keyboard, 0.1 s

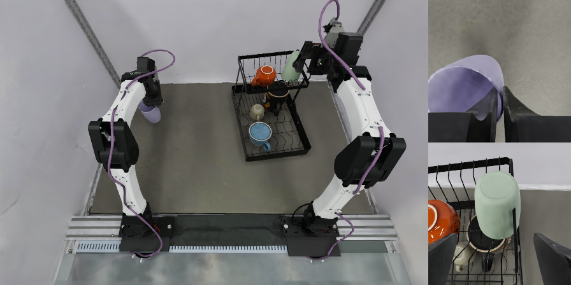R 329 553 646, -16 40 90, 98 16 10, 84. L -278 712 603, -11 85 52, 99 4 15, 4. Camera 859, -3 87 49, 100 3 0

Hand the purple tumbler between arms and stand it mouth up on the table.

L> x4
